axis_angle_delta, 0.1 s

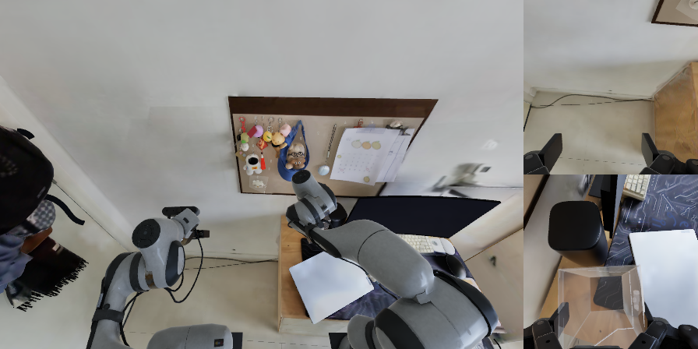R 476 -172 297, 9 -35 -93, -97 -23 -1, 82. L 346 363 388, 47 -1 -88, 2 -100 2, 89. Camera -63 75 1153, 70 1 -71, 0 -100 -2

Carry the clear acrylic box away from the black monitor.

right position: 4.9 4.4 -1.8; rotation: 0.56 0.25 0.79 5.1; gripper: 4.1
